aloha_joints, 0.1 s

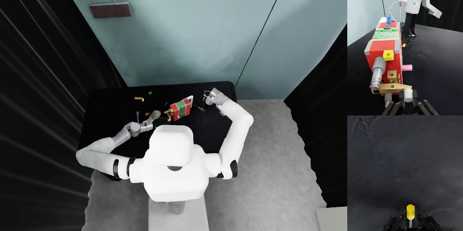R joints 83 30 -115 -48 -123 -37 -42, 556 -230 12, 12 17 -98, -83 56 -1, 16. L joints -44 55 77 -100 -48 -2 -15, 417 41 91, 44 -82 -38, -88 -47 0, 15. Camera -193 4 1278, 48 0 -88, 0 -100 0
[-0.761, 0.958, 1.346, -1.744, -0.844, -0.032, -0.261, 0.21, 1.447, 0.522, -2.002, -0.841, -2.144, -0.645, -0.734, 0.22]

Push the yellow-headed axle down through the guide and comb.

[-0.761, 0.958, 1.346, -1.744, -0.844, -0.032, -0.261, 0.00, 1.445, 0.521, -2.001, -0.844, -2.143, -0.646, -0.729, 0.00]
